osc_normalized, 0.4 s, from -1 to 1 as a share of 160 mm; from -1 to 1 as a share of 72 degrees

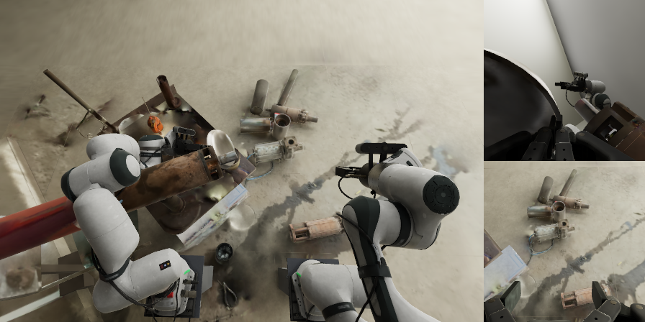R 351 -368 410, 50 0 -86, -1 -100 -1, 89. L 512 158 242, -21 -89 39, -34 45 83, 4. Camera 55 -12 1121, 41 2 -91, 2 -100 -2

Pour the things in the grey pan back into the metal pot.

[0.000, 0.000, 0.000, 0.000, 0.000, 0.000, -1.00, 0.000, 0.000, 0.000, 0.000, 0.000, 0.000, 1.00]
